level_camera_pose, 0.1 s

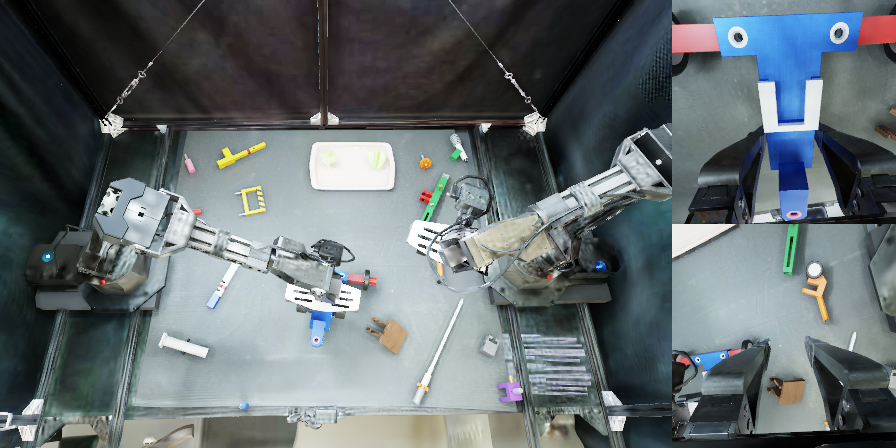R 205 776 304, -3 92 40, 94 16 -31, 30. L -15 942 215, 1 100 1, 99 -1 -15, 44. Camera 974, 1 91 42, 100 -2 0
R551694326497592540594516469030 L496735304501600501599499485044

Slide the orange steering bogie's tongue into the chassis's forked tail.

R553699325502589546595513472029 L496736304500600501599500485000
